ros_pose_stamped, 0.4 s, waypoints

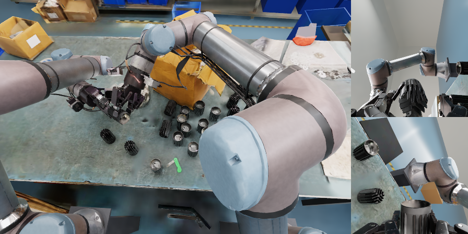R 377 222 225, -72 40 -57, -39 44 81, 47. L 398 264 216, -57 -81 16, -9 -13 -99, 84. Camera 72 -1 750, 50 4 -87, 5 -100 -2
right_pose: {position: {x: 0.3766, y: 0.2220, z: 0.2254}, orientation: {x: 0.374, y: -0.802, z: -0.375, w: 0.275}}
right_gripper: {position: 0.0468}
left_pose: {position: {x: 0.3980, y: 0.2640, z: 0.2164}, orientation: {x: -0.197, y: -0.619, z: 0.724, w: 0.232}}
left_gripper: {position: 0.0845}

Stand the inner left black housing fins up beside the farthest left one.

right_pose: {position: {x: 0.3767, y: 0.2224, z: 0.2264}, orientation: {x: 0.374, y: -0.802, z: -0.376, w: 0.274}}
right_gripper: {position: 0.0067}
left_pose: {position: {x: 0.3915, y: 0.2557, z: 0.2178}, orientation: {x: -0.197, y: -0.619, z: 0.724, w: 0.232}}
left_gripper: {position: 0.0441}
